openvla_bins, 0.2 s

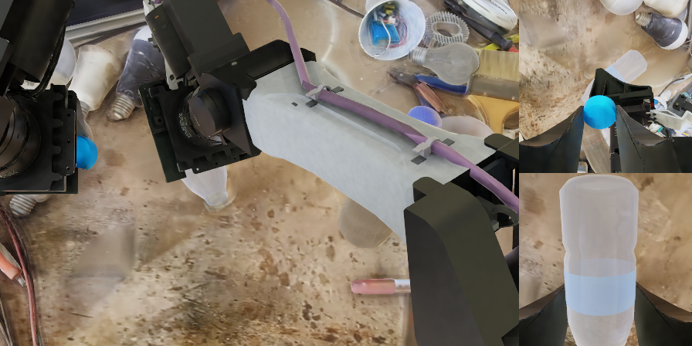R -72 -15 742, -31 5 95, 91 -28 31, 53. L -165 -17 576, -14 7 99, 0 -100 7, 30. Camera 703, 10 -50 -86

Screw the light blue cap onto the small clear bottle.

122 128 124 106 135 145 37 128 128 128 128 128 128 0
